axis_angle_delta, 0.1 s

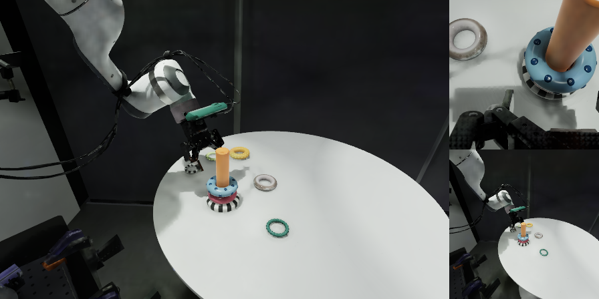R 590 -1 102, 2 -53 -85, -100 -5 1, 87. Camera 193 -485 512, 60 64 -49, 72 -69 -2

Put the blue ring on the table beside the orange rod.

position: -0.8 0.2 -0.1; rotation: 0.98 -0.21 -0.04 1.0; gripper: 8.8
